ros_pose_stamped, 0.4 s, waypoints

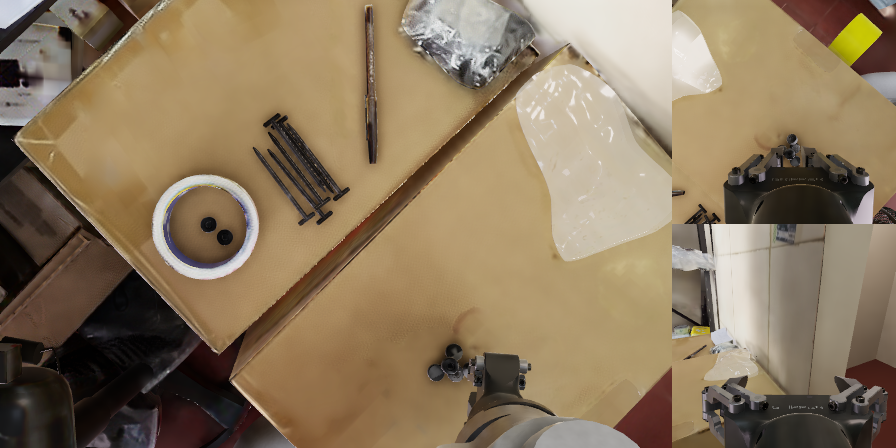R 420 -342 180, 93 26 -28, 27 -96 1, 102. L 438 -16 107, 0 -14 -99, -100 5 0, 22. Camera 593 151 720, -3 -7 -100, 2 -100 7
right_pose: {position: {x: 0.4200, y: -0.3423, z: 0.1805}, orientation: {x: -0.791, y: -0.111, z: -0.596, w: 0.079}}
right_gripper: {position: 0.1018}
left_pose: {position: {x: 0.4375, y: -0.0162, z: 0.1069}, orientation: {x: 0.688, y: -0.723, z: 0.050, w: 0.050}}
left_gripper: {position: 0.0219}

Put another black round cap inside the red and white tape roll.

left_pose: {position: {x: 0.4354, y: -0.0225, z: 0.0626}, orientation: {x: 0.689, y: -0.721, z: 0.048, w: 0.045}}
left_gripper: {position: 0.0223}
